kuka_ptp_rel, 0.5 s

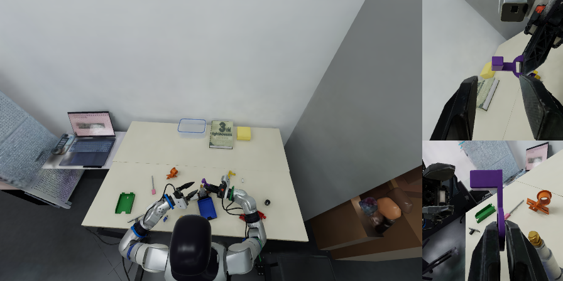R joints -35 -35 7 -7 67 46 39, 306 -15 193, 27 96 0, 83 -23 -50, 4. L joints -21 56 -11 -40 -16 11 -23, 284 40 239, 58 -81 -5, -56 -36 -75, 35. Camera -48 -63 1021, 62 3 -79, 2 -100 -2

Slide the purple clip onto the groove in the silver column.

R: PTP_REL {A1 -0.04, A2 -0.01, A3 -0.03, A4 -0.03, A5 0.01, A6 0.03, A7 -0.05}
R: GRIP(0.0)
L: PTP_REL {A1 -7.18, A2 -2.68, A3 -6.17, A4 3.74, A5 2.95, A6 1.68, A7 -0.02}
L: GRIP(28.8)
